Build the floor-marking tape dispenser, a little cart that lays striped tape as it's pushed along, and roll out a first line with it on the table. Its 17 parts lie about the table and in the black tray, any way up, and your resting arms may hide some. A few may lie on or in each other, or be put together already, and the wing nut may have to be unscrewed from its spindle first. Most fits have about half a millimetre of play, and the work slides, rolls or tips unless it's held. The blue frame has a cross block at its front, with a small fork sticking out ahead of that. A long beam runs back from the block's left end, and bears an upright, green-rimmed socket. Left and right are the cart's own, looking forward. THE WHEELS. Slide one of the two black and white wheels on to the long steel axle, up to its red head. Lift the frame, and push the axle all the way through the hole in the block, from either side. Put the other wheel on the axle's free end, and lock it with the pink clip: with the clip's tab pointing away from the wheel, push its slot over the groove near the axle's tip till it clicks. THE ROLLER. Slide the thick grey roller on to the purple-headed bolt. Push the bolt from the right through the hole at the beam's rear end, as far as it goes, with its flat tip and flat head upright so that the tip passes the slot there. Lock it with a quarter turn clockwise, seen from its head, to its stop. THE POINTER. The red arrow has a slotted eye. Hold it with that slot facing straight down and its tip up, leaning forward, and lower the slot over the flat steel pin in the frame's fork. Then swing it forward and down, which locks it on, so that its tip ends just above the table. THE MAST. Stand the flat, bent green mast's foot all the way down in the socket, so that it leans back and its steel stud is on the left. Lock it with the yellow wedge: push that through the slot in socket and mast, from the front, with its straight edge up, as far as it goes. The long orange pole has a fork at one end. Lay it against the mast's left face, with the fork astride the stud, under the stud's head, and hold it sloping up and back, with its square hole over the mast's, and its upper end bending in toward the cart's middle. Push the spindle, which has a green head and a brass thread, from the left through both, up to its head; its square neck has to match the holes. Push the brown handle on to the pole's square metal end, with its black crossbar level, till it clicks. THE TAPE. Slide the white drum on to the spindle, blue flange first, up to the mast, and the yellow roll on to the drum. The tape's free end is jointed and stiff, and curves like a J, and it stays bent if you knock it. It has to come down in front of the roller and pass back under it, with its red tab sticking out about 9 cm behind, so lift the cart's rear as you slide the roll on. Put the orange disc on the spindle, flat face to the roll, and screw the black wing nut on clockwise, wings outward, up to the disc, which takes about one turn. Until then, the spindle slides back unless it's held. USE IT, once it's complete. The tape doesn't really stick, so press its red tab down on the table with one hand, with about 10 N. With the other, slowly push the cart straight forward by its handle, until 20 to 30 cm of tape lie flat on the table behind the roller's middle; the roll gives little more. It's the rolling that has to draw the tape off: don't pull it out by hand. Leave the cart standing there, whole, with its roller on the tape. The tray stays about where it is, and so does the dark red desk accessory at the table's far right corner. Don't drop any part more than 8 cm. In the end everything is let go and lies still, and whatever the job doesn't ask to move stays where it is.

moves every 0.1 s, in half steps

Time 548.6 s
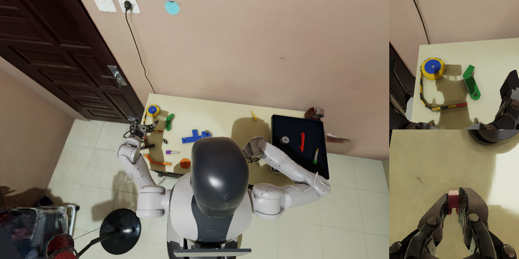C570 R554792305452587488480502598012e642729260 L429743359524523594597499475121e443773242

R422494529501494504490
R424494529500494502490
R424494529502494502490
R424494527503494504490
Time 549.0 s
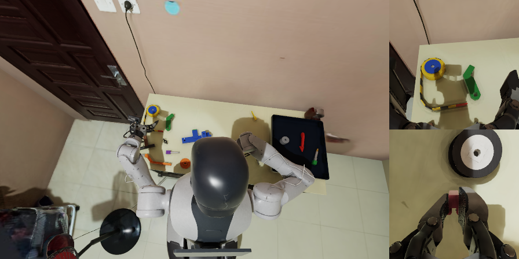C570 R538792311452587487476502597012e632741273 L429743359524523594597499475121e443773242

R425494523503494504490e456512566
R427494522e456502568
R429494524502496500490
R427496522502494500490
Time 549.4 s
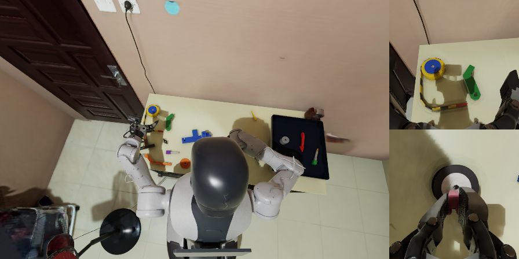C570 R524792315452586486474501597012e622744285 L429743359524523594597499475121e443773242

R424496519
R426496518500496500490e449488561
R426496516500496500490e449478561
R430494519504494499490
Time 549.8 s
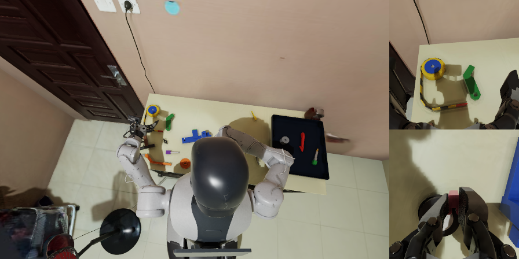C570 R512792317452586484472502596012e613744294 L429743359524523594597499475121e443773242

R426494516
R428496516
R455496511e465482531
R461496508500496500490e471474530
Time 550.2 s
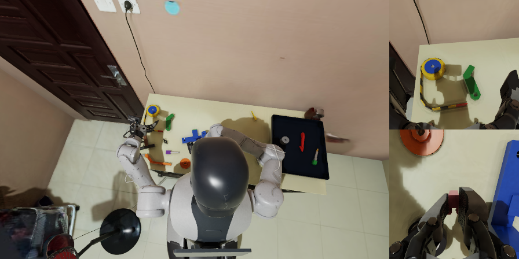C570 R499792320452586483470502595012e601743301 L429743359524523594597499475121e443773242

R462498513
R457496510
R471496506
R483506505
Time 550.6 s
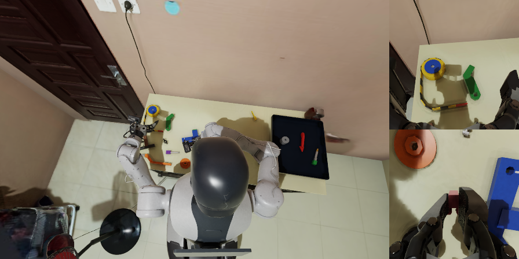C570 R492792321452586483469502595012e596742304 L429743359524523594597499475121e443773242

R491514504e493492507
R492516502e495494505
R495512505
R494510503
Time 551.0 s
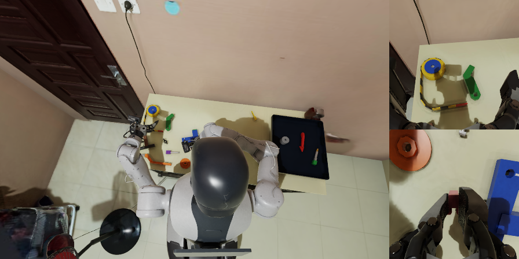C570 R491795322452586483469501595012e594742305 L429743359524523594597499475121e443773242

R494510499
R496510499
R496510499
R496508499
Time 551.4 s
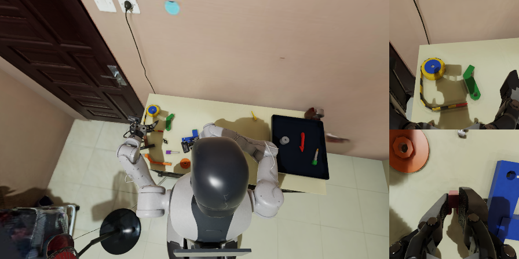C570 R490797322452586483469501595012e594742305 L429743359524523594597499475121e443773242

R496504499
hold
hold
hold
R500508500
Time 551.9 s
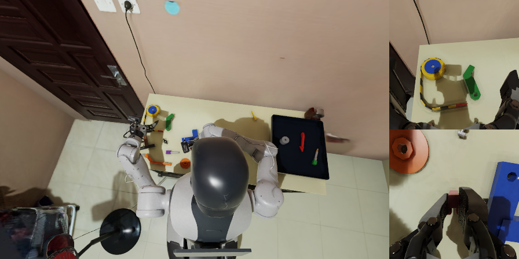C570 R490798322452586483469501595012e593743305 L429743359524523594597499475121e443773242

R500514500502498502490
R500518498
R502512498
R502510500
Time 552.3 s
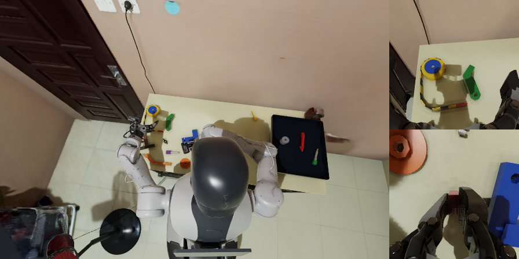C570 R490800322452586484468500595012e593744304 L429743359524523594597499475121e443773242

R502508500
R502512500
R500512500
R500512500
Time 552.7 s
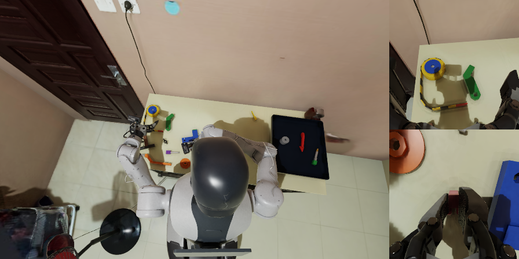C570 R490802322452586484468500595012e593744304 L429743359524523594597499475121e443773242

R500506498
hold
hold
hold
R500500500500500500514
